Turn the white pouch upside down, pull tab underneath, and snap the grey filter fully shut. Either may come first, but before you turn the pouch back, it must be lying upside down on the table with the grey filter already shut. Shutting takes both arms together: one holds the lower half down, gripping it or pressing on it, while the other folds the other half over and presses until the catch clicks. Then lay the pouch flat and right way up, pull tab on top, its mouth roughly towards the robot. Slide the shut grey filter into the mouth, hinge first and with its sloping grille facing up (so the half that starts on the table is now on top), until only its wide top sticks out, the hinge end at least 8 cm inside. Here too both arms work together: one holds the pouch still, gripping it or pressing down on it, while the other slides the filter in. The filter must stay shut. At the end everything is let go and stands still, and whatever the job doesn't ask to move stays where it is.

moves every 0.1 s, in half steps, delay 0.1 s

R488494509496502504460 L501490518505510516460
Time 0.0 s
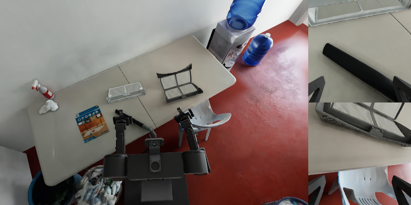C563 R557819395500561579586459532099e588810289 L436824387496566575600501505099e430816277

R473488523490502509460 L502482536508520532460
R452476542489502515460 L503474554512526547471
R444476549487504515475 L501472566513530555492
R440488545483506517491 L507484564509530557500
R440492545483506517500 L501492564507526560500
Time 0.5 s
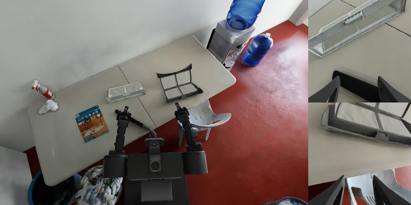C563 R550816400498570571590470532041e581811299 L438817398490555583592536488055e422813286

R440494545483506517500 L505500562505524560500
R442494545481506515500 L505504564505524560500
R440500545481506513500 L505510562503522562500
R440502547481506513500 L499516562501518564500
R440506545479506511500 L501524560499514562500
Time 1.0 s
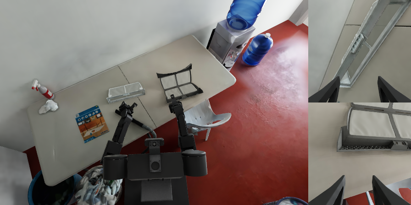C563 R538815410494580560595486528040e568810314 L440814414481539590554581477055e413806302

R442506545479506511500 L499530560499512564500
R448508538484506509500 L500532550497510554500
R456510530486506505500 L494532542496506544500
R477510517490502502500e493484528 L489522521497502526500
R488504509e507490516 L492516508496500508500
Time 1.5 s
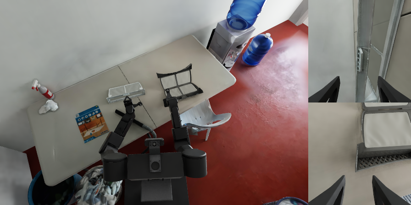C563 R527816418490587548597498524040e557807326 L441818426473527592511596475055e411799316

R500500506 L494508502
R508500506 L494506502
R506500504 L492504502
R504498504 L494504502
R504498504 L494502502
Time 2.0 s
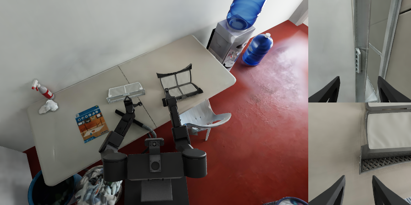C563 R525817418490588547597498524040e558806328 L441819426473528592509596474055e411799317

R502498504 L494502502
L496500500
hold
hold
hold
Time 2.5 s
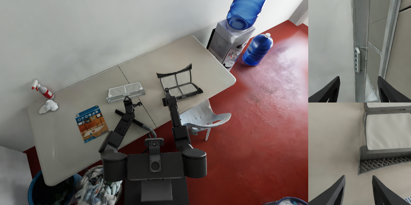C563 R526816419490588547597498524040e558805328 L440819427473528592508596474055e411798317

R498516508500502500500 L493506520
R497534514500504498500 L488512539500502500500
R497546516 L481518551
R495544514498504498500 L488520545
R495532512 L500524534
R492524510e508492510 L505522526498502500500
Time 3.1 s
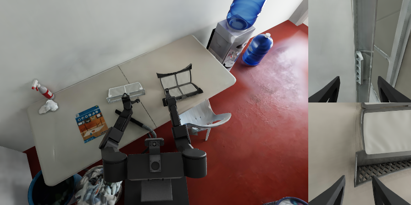C563 R527824422492588548598497521040e558805329 L435821436473527592508596474055e412795323

R488518509e507492512 L505516522
R494516510 L503512520
R506516508 L509510518
R506512504 L513508513
R504510504 L511508513
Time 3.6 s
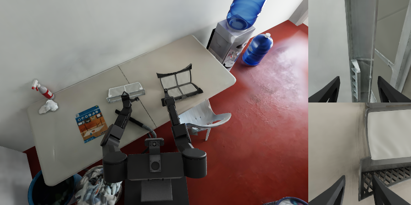C563 R524828424492588547598497522040e558804331 L434823441473528592507596473055e414794327

R504510508 L511508513
R502512508 L511506517
R502510506e512492509 L513506513
R500506502e512494507 L514506507
R504504500 L514506501
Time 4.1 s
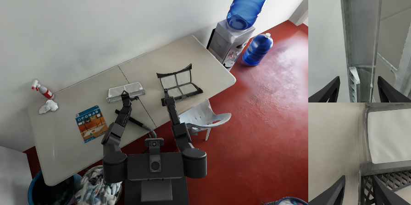C563 R524831426492588547598498521040e559803332 L433824444473528592507596473055e416793330

L516504501
L516502501
L518502501
L518502501
L514502501
L506502500
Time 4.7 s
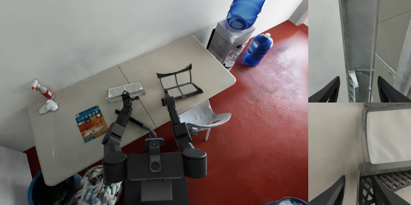C563 R525831426492588547598497521040e560803332 L434825444474528592507596473055e416793330

hold
hold
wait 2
R500500500500500500460 L500500500500500500460
R500500500500500498460 L500500500500500500460
R500500500500500500475 L500500500500500500460
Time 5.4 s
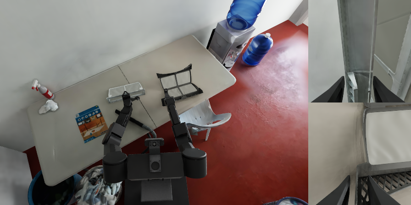C563 R525831426492587548598497521015e560803332 L435825444474528592507596473034e417793330

L500500500500500500474
L500500500500500500474
L500500500500500500474
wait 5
L500480498504496500490
L498460496508492500490
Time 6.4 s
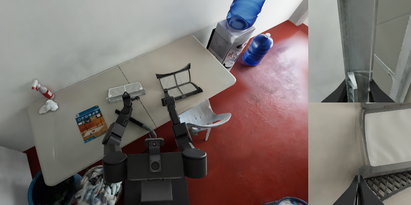C563 R525831426493588548598497521003e560803332 L434825444473528592507596473026e417793330

R500492498 L495434486524480495490
R500486496500496500498 L493412480539470490490
R499482486502488500498 L491408476545466474490
R501478476502482500498 L487408473550468466490
R510482466504476500498 L475404477552472458490
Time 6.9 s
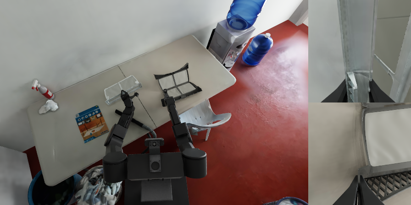C563 R524830424490589545596497527003e562803331 L430809440452508587519598502026e420796327

R508486464506470500498 L463406478552476455490
R508488462504470498498e557500481 L459416480551482448490
R504488464504470500498e557494487 L461424480553486449490
R506488468504468498498 L459436482552490451490
R504490468504470498498 L457452484551492448490
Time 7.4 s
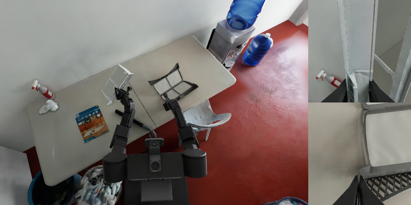C563 R525830415478589541586498551003e573803327 L421790435437493577552571548026e428800326

R501488470504470500498 L453466482551492448490
R501488470504468500498 L455478482553496449490
R503490472504470500498 L455488484551498448490
R503490476504470500498 L451494484551498448490
R501490476504470500498e548472508 L451498484551498448490
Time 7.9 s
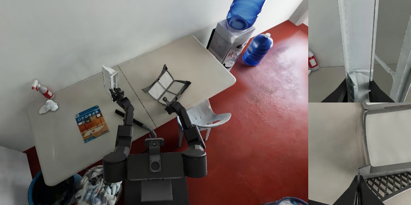C563 R526830407467588533568498573003e583800325 L411788433432493573572512569026e437803325

R501490478504470500498e547468512 L451500484549498446490
R507488484504468496498 L449506483549498446490
R503488488504468500498 L447512483549500446490e509510484
R500490492502470500498 L443530483545500444490e501510482
R508490496502472498498 L441540483543500448490
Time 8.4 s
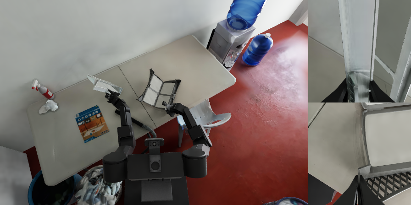C563 R525829400457588523543497590003e591795327 L401794432431499572562447558026e443805323

R510490498502472500498 L437560483539498444490
R506492496502472500498 L443580487533502442490
R506492500502472498498 L448600493525504439490
R506490502500472500498 L448604495521504437490
R506490506500472500498 L448594499509508438490
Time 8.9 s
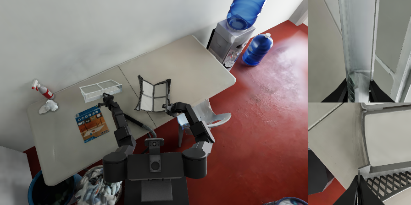C563 R525829397453588512518497598003e594789332 L392808431436508576527409533026e444807320

R508492508502474500498 L442566507503514440490e451486514
R508498508502480500498 L441520513496514456490e441480521
R508506508502484498498 L443496515489516473490
R502508508500492500498 L461490514497510484490
R498510510e499484514 L472500509498502494490
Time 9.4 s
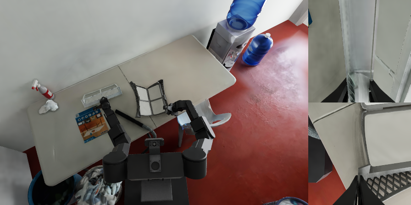C563 R527830396451587500495497600003e594784339 L385828433461540583485408537026e436804323

R492508506e501488512 L484508499
L486498499
R506500502 L484490499
R506500502 L484490499
R506500502 L484490499
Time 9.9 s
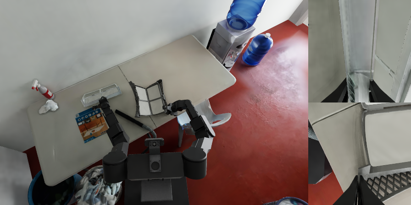C563 R525831396450587499494497600003e593783340 L384829434462541583484409538027e434803324

R506500502 L484492499
R504498502 L484492499
R504500502 L488494497
L494494500
L496494500
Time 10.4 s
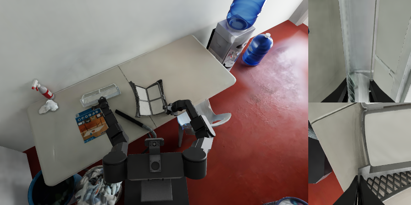C563 R526831396451587500494497600003e594782340 L383829434462542583483409538027e433803324

L496494500
R502498502502500500540 L498500500498500498520
R500498502502500500540 L500506498496500496520
R504494500500498498540 L500512496486500493518
R502488498500498500540 L502522490478500491500
R508470500500500502534 L505512486478500493500
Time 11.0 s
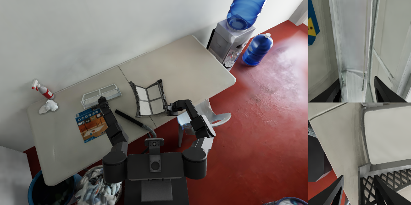C563 R527831397452588500494497600052e595782340 L383832432464549579478413544045e432802325

R518462499500500502519e532468504 L509508478478500493500
R518460497506510506506e541478486 L514492469486500497500
R514460493508518510500 L520484461494502500500
R497478478507530520500 L528460459500504504500
R489496471507542526500 L536452458498504508500
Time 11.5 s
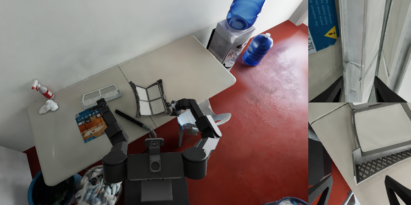C563 R532822399448585509509495599078e602779336 L384831426468562572472421555045e432802325

R488502467513546527500 L542436466497514520500
R489498471517548525500 L544432470497524530500
R483492477521548525500 L550454466492532540500
R479494481525548523500 L548472460490538550500
R467496480525546525500 L546476458489542554500
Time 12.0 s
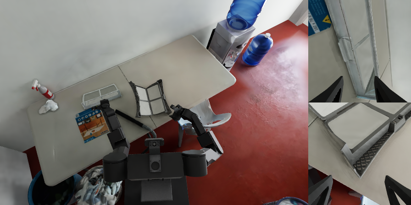C563 R535824397448571547556487582078e604794312 L394819418468559574500422563045e432807316

R465500480525548523500 L552478460489544554500
R471504487525550517500 L558478463491544552500
R470506491525548515500 L562480463492544550500
R472514493521538513500 L566486461494546548500
R476524495515530511500e414540452 L568488461496550548500e447490443
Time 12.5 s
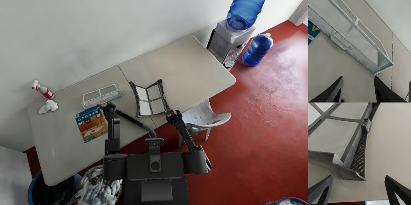C563 R532826397471550582587478544078e589809293 L406813410472552580555440558045e416808301

R488536499506518506500e443524473 L568494459496550546500e449488445
R488550501498510506500 L572500457498548542500
R496546506 L572502457502550542500
R494538510 L574504458504554538500
R487522511 L574512456506554534500
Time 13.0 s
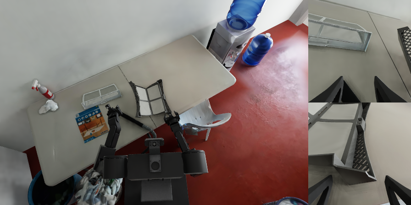C563 R531832398480543588592478532078e578814289 L422810402491544589592470524045e402802290

R487508515 L574514456509556530500
R488504509 L576522456509558526500
R488506503 L572526457511558523500
R488506499 L570536459511558515500
R488504499 L566548459508558510500
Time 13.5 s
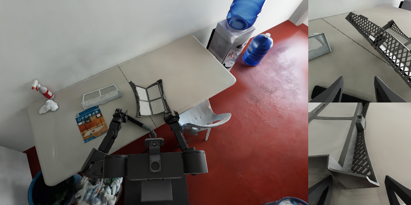C563 R531834401481544588592478531078e577814290 L441809394531532590595494470045e388793285

R488502499 L548554468502548508500
R488502499 L533544482502538504500
R492502500 L514526497502518502500e501498512
L498524498e506506500
L500516496
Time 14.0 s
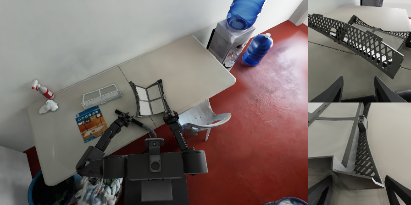C563 R529834400480544588593479531078e576814290 L452816389558529576579500439045e383787288

L504512496
L504512494
L504512496
L504512494
L504510496
L502506496
hold
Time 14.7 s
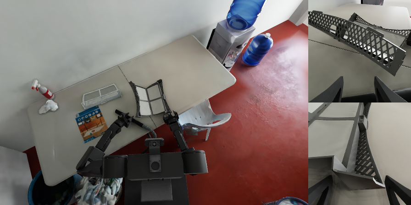C563 R529834401480544588593479531078e576814290 L452817388558530576580500439045e384788287

hold
hold
R502498502500498500460 L510504500500500500460
R504498504500496502460 L520506501500500500460
R506498504500496502460 L534508502498500500469
R508502502500500500460 L538506504498500500490
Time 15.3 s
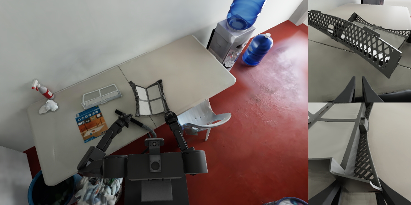C563 R528834401478543587592480533045e576814291 L453818389557530576580501440005e385789288

R510500500500500500460 L546502504
R508502500500500500460 L548500504
R510502500 L549482512
R510502500 L553464519502508500500
R510502500 L557444523502516502500
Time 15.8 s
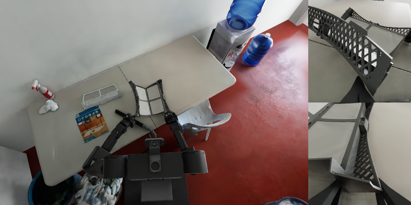C563 R528834401477543587592480533045e576814291 L462821390556534576580499441000e391794291

R508500500 L561430525500520502500
R504500500 L549436520502516500500
L555444521502518500500
L563452517496522504500
L555454521500518502500
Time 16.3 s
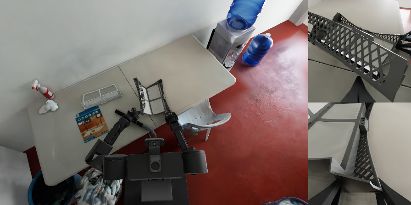C563 R529834401478543588592480533045e577814291 L473812394564539566572500431000e394793302

L557460525500518502500
L561478525496520506500
L553478527498516504500e533496558
L557482527498516504500
L561492529496518506500
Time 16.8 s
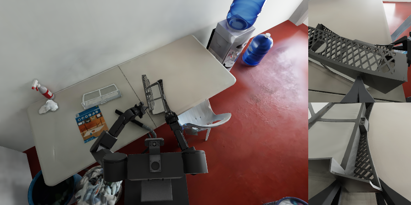C563 R529834401478543588592480533045e577814291 L487805399572544554560501420000e400791317

L551490529496516506500
L553494529496516506500
L557510527496520508500
L551510525496514506500
L551516525496514506500
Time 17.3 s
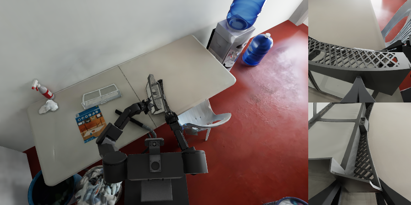C563 R529834401478543588592480533045e577814291 L501806405577549541547501412000e409788330

L553526523496520510500
L541522522496512508500
L535524518496510506500
L535532516498516508500
L539544518497516512500
